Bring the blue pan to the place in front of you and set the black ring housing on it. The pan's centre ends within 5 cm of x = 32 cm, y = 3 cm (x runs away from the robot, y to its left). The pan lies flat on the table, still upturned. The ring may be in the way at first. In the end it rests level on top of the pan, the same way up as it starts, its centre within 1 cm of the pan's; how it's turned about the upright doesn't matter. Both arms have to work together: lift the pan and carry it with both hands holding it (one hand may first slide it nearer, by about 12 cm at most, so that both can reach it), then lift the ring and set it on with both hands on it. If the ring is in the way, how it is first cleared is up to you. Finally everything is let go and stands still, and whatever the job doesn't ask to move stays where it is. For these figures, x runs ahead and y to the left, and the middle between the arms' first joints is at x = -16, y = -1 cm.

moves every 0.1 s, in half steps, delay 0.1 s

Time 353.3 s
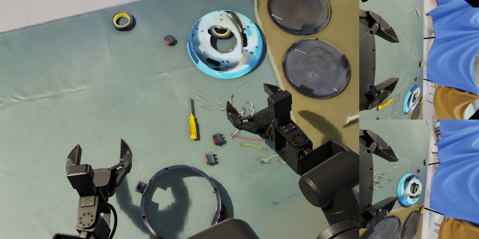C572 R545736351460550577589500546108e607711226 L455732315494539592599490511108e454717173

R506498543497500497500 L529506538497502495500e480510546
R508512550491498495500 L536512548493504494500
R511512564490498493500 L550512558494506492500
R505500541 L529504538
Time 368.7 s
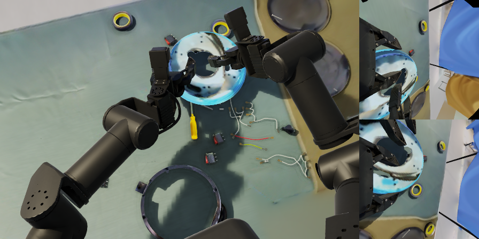C572 R535754386472582549587501550083e591696288 L500750377515556581598480495073e444690256

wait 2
R497500497 L495500494
R492500493 L490500491
R480502482 L478502481
R471504471 L469504470
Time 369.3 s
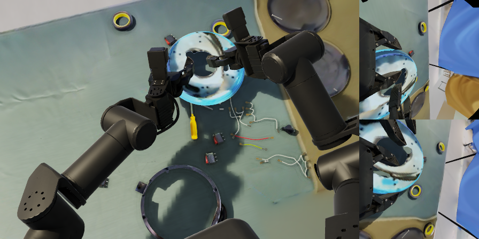C572 R533754385471582549587501549082e589698287 L498749375515556581598481495073e441690255

R457504460 L456506458
R449504454 L448504451
R466504467e493512490 L464504467
R466504467e496510491 L466504465
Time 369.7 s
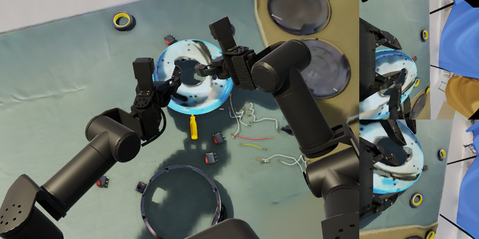C572 R524754377471582549587501549082e585702284 L489749368515556581598481495073e431691248

R457502460 L457504456
R457504462 L456508458
R459504461 L458506459
R453500455 L451504452
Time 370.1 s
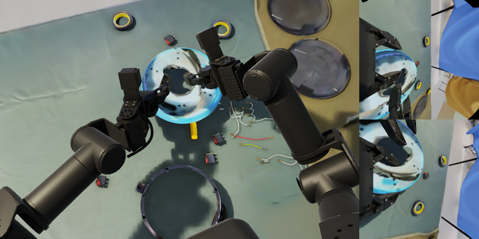C572 R516754370472582549587500549082e581705281 L480749361515556581598481495073e422691242

R457502460e492508491 L458504459
R457502462e497504495 L457506460
R452502457 L451506454
R457502462 L456506458e468504451
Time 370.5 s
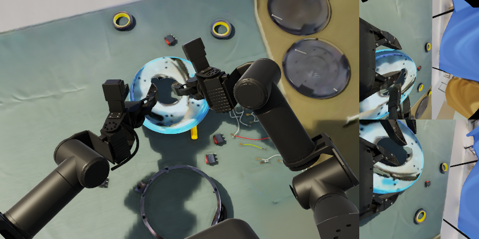C572 R508754363472582549587501549082e578707279 L472749354515556582598480495072e415690235

R455504460 L456506458e471504450
R450502456e490506493 L449506452
R455502462e500500500 L456506458
R457502462 L456506458
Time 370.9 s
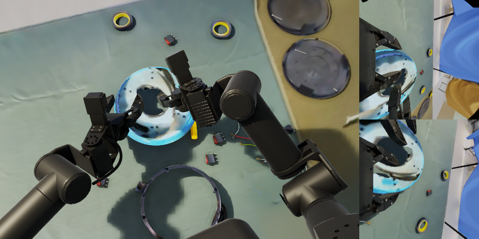C572 R497754354472582549587501549082e573710275 L462749345515556581598480495072e407688224

R450500458 L449504454
R455502462 L455506460
R459510463e498500501 L459514461
R455514460e501498504 L456520458
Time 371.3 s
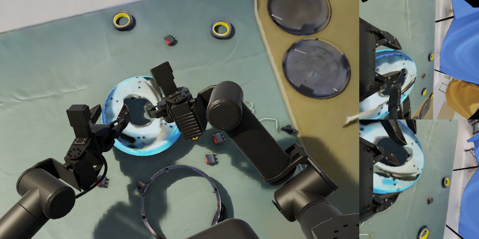C572 R488755347472582549587501549082e569711274 L453750337515556582598480495072e403686216

R460528465 L459534461
R469536472 L468544468
R483540480 L481548478
R491540487e513496506 L490548485
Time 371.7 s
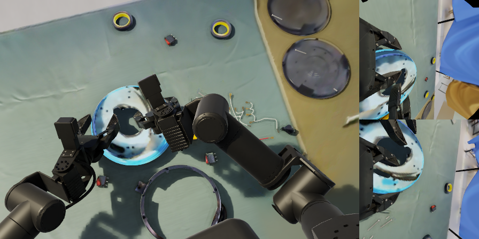C572 R482759342472582550587500549082e569711273 L447754332515555582598480495072e401685211

R496530493e517492513 L496538491e512522493
R499520498 L500528494e510518493
R498508499500500500519 L499516496498500499519
R499506498500500500519 L500514494498500499519
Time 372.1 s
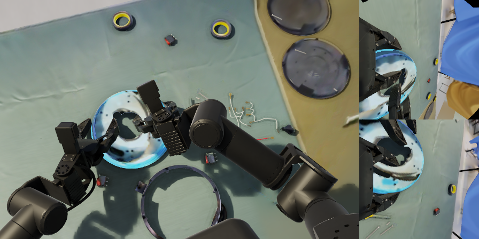C572 R482764341472582550587500549082e571711274 L446759332515555582598480495073e402687210

R501502496500500500517 L500510492498500501517
R498498493500498500509e513490514 L505504491498500499508
R502478486e516490517 L503484476
R504460485 L501466463
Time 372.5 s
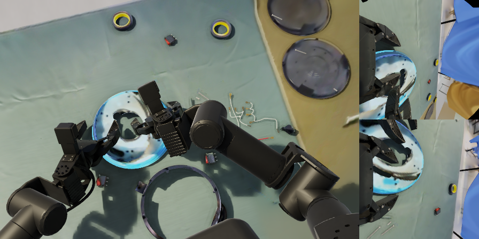C572 R483763340473582550587500549101e572710275 L445758330514556582598481496090e401686207

R504442480 L498450449
R507436477 L500444444
R505450483 L501458454
R501470488 L505476468
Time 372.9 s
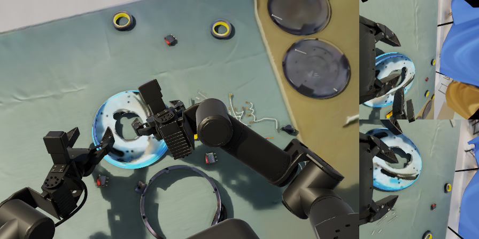C572 R485752337472582550587500549101e574709276 L443747322514555582598481496090e397679201

R500488492e507492510 L508494481
R498496493e507492510 L507502492
L508506494
R495500496 L506506493
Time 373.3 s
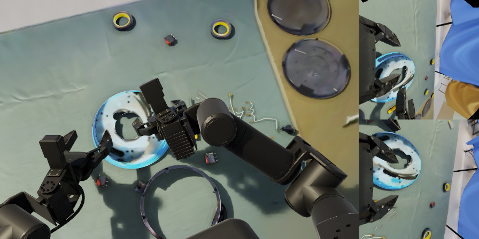C572 R485750336472582550587500549101e575709277 L443746320514555582598481496090e395677199

R495500496 L508506494
R495500496 L506506493
R497500497 L506506495
L503504497
L502504499
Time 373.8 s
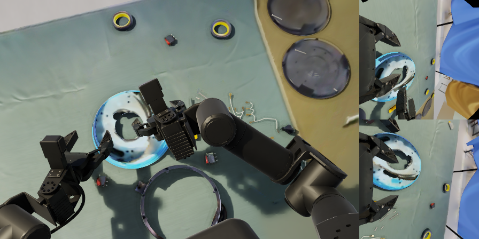C572 R485750336472582550587500549101e575709277 L444746319515556581598480496090e395677198

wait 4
R507492490498500499500 L508496488496498501500
R516484480496500499500 L516490475492494500500
R530478467497498497500 L529482458487492500500
R540476455495496496500 L534480447485488502500
R539478453495496496500e541494502 L539478447485488500500
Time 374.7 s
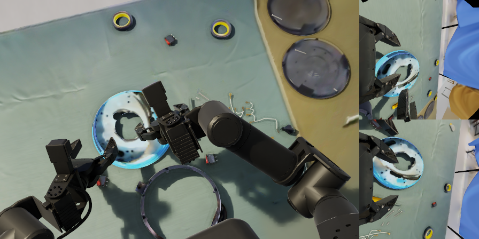C572 R488747330472584547586500550101e578709276 L448746313510563577598481503090e395676198

R540488455495498496492e549490504 L541484445485488500494
R543496452495496494492 L540492441483488501494
R544500448495496494493 L546496436482488499495
R529502465 L533496460488494499500
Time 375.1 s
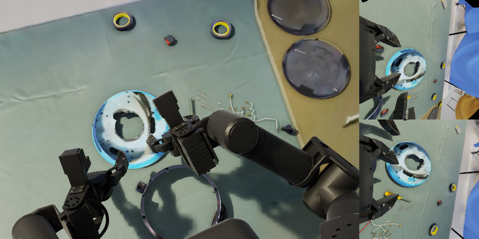C572 R497744319473587542585501552093e588707276 L456744299501573568597483517085e396677198

R529502465497498497486e549470518 L532498461488492499489
R536500454495498496487e560462522 L534498449485488500489e516532503
R546500451496496493490 L550498437482488497491e520540504
R529500467497496495500 L531498459488492499500
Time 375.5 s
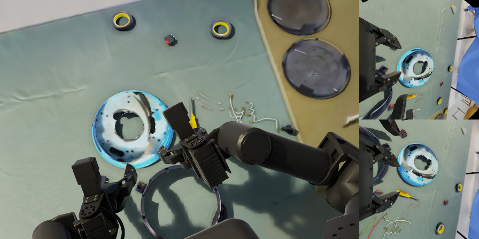C572 R503744312475588539585501553082e596703278 L461744291497579561596485524076e397681198

R529500467497496497486 L532496461490492499488
R536500456495496496487e545470503 L534500449485486500489
R545502446495496494490e551464503 L550500437480488496491
R531500465 L533500458488492499500
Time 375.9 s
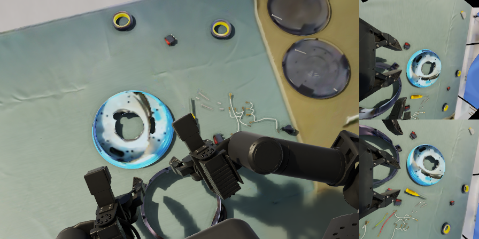C572 R509744304476590536584500555070e604698278 L467744281492585552593488534066e401687201

R529502465497496497486 L531500459488492499488
R536504454493498496486e538470499 L530504446485490496489
R526504468495498496489e529468508 L524498467491494502492
R526502468497496497500 L521498464490492507500e539332772
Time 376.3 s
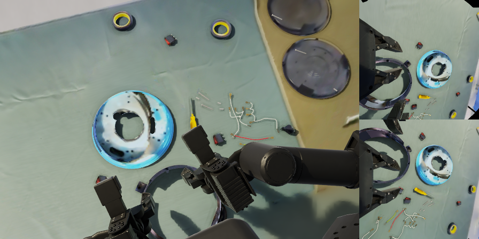C572 R516745296478592532582500557056e611693278 L475745271493590542590488542054e403682217

R519500477 L510498472491494510500e557350740
R524506467497498497495 L493504458487492515495e596354726
R526508468497498497495e525474499 L481508459487490517495e610388674
R527508466e527470502 L494506465490494512500e600436613
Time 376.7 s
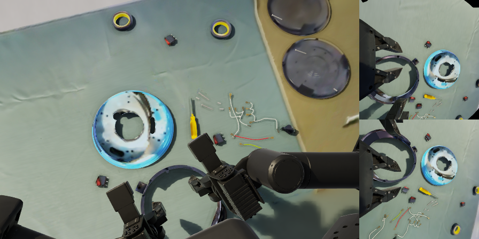C572 R520745291478593530582500558052e615690278 L480745265490593535588492548052e411666247

R523506478499498498500 L508502473494498507500
R516506480 L513502477493496502500
R513504483498498499500 L512502481494496500500
R508502488 L507500490
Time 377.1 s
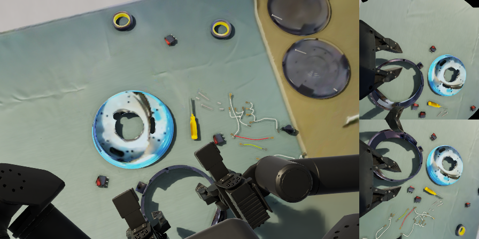C572 R524746286479594528581501559050e619685278 L482746259485595529586498551050e425660261

R509502492e504484509 L507500492
R509502490499500498500e504484509 L507502490496496499500
R509502490 L508502486
R507502490 L508502488496496499500e523502513
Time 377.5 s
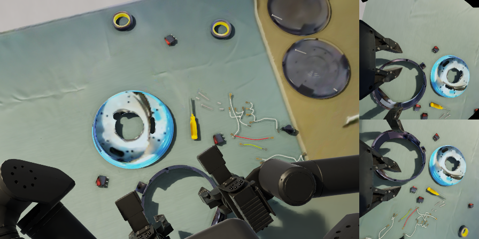C572 R525747284480594528581500559050e620683278 L483747257485595527585499552050e429660263

R509504490 L508502486
R507504492 L506500495
R504502495e503490505
Re500492506
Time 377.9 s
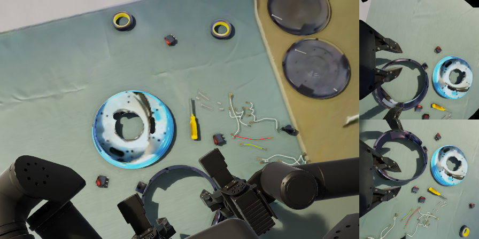C572 R526747283480594527581500559050e621683278 L484747255485595526585499553050e432660265

hold
hold
hold
R498508508 L495508503
R496516513 L493516504
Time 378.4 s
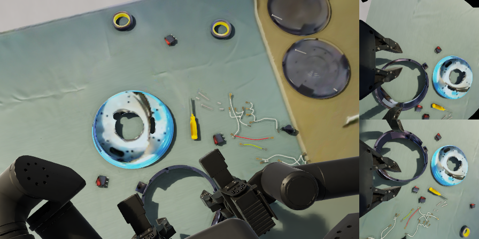C572 R526748283480594527581500559050e620682278 L484747255485595526585499553050e431661264

R492534519498498499492 L487536509498498501492
R488548519498498499492 L488550513498498501492
R493542517501500498479 L490540512500498500478
R496530507500500500482 L494526507500500500482
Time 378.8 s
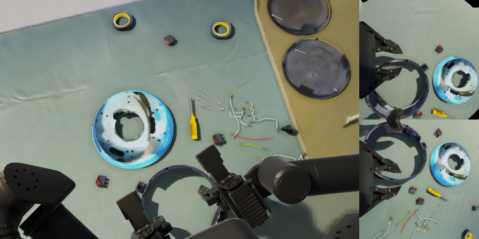C572 R524755287480594528581500559040e619684279 L482755257485596525585500553039e428664261

R498516499498500499461 L497514503500500500461
R501508496498500499469 L498506501500498500469
R499502496500500500481 L499502502500500500481
R501502498500500500494e498492508 L499500502500500500494
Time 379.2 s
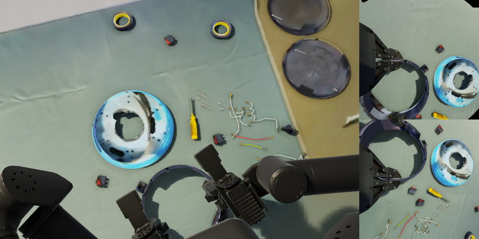C572 R524757287480594527581500559008e618685279 L482757258485596525585500553008e427665261

R501492498500500500494e499488512 L499490502500500500494
R500480500500500500494 L499480502500500500493
R498458499 L499458502e505468512
R498442501 L499442502e504456514
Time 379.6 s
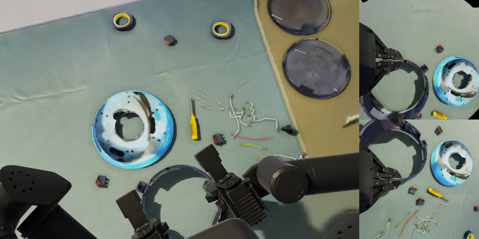C572 R524754287480594527581500559008e618683280 L482754257485596524585500553008e426664261

R496450505 L499448504
R498464506 L501464504
R499482504 L501482502
R499492502 L499492502
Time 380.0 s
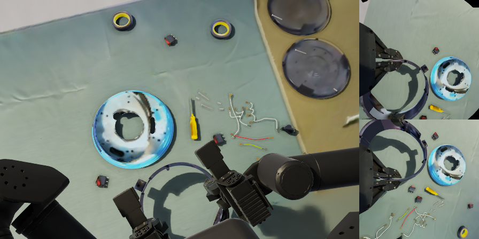C572 R524746287480594527581500559008e619681282 L482746258484596524585500553008e426657262

hold
hold
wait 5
R492500514 L492500512
R484500527 L484500525
